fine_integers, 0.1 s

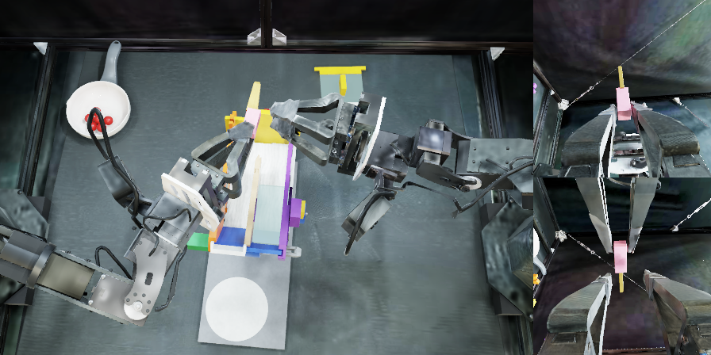R 93 -26 345, 21 98 1, 0 -1 100, 31. L 75 12 339, 89 -46 1, -1 1 100, 12. Camera -173 -23 868, 35 2 -94, 2 -100 -1
9321,-2636,34507,2279,20995,21137,3089,7453,1245,33893,13858,8442,8501,1223

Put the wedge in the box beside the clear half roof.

9774,-930,33919,2321,21176,20966,2976,7449,1238,33886,13860,8443,8488,0
